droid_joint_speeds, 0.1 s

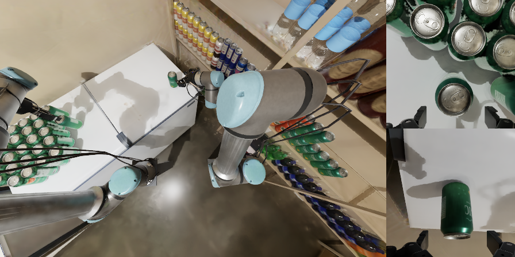R joints 94 -61 119 -195 -51 -31, 614 42 132, 52 67 -53, -79 61 0, 82. L joints 130 -73 97 -114 -90 70, 358 776 149, 0 0 -100, 50 87 0, 79. Camera 80 -1 757, 26 -4 -97, -6 -100 2

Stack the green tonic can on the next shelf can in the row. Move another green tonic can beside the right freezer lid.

[0.12, 0.19, -0.18, -0.07, -0.09, 0.10, 0.06, 0.05, 0.05, 0.06, -0.11, 0.00, 0.05, 0.09]
